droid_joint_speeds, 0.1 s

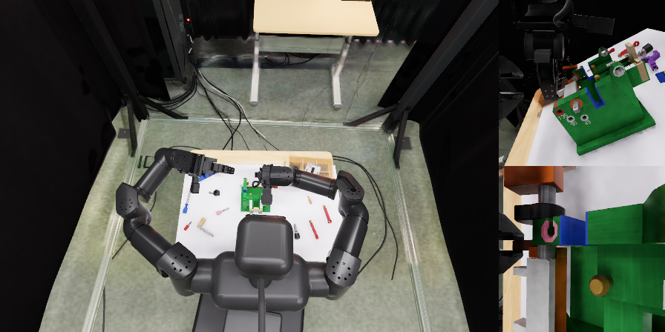R joints -75 -28 96 -93 45 -14 68, 513 -36 89, 46 1 -89, -1 100 1, 9. L joints -70 53 -75 -80 -73 -59 28, 482 128 185, 5 -89 -45, 44 43 -79, 15. Camera -88 36 1337, 46 1 -89, 3 -100 1

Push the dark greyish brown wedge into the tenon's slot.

[0.00, 0.08, 0.00, 0.07, -0.01, 0.01, 0.01, 1.00, 0.00, 0.00, 0.00, 0.00, 0.00, 0.00, 0.00, 0.86]
